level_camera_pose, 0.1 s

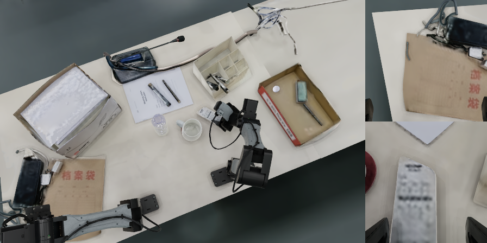R 160 1277 339, -61 69 39, 49 -6 87, 70. L -466 979 -122, -52 85 -9, -17 0 99, 98. Camera 1331, 0 97 23, 100 0 0
R540819335439569539549494587070 L383745220448585491483500599098

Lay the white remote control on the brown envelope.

R538827333439571535551501586070
